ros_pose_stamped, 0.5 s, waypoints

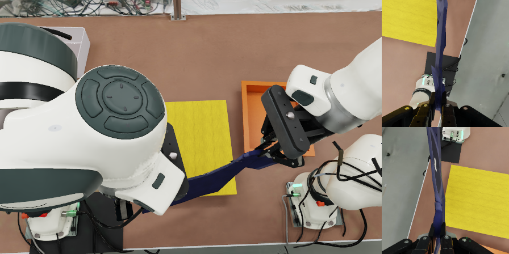R 11 -182 546, -9 38 -92, 97 22 0, 11. L -71 125 576, -5 24 -97, -98 -22 -1, 12. Camera -159 -10 1099, 39 -2 -92, -4 -100 1
right_pose: {position: {x: 0.0114, y: -0.1824, z: 0.5458}, orientation: {x: -0.611, y: -0.766, z: -0.126, w: 0.156}}
right_gripper: {position: 0.0115}
left_pose: {position: {x: -0.0706, y: 0.1250, z: 0.5757}, orientation: {x: -0.775, y: 0.621, z: 0.093, w: 0.079}}
left_gripper: {position: 0.0121}

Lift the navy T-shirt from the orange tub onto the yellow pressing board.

right_pose: {position: {x: -0.0241, y: -0.1878, z: 0.5412}, orientation: {x: -0.606, y: -0.773, z: -0.115, w: 0.149}}
right_gripper: {position: 0.0002}
left_pose: {position: {x: -0.1020, y: 0.1185, z: 0.5811}, orientation: {x: -0.781, y: 0.613, z: 0.097, w: 0.076}}
left_gripper: {position: 0.0000}
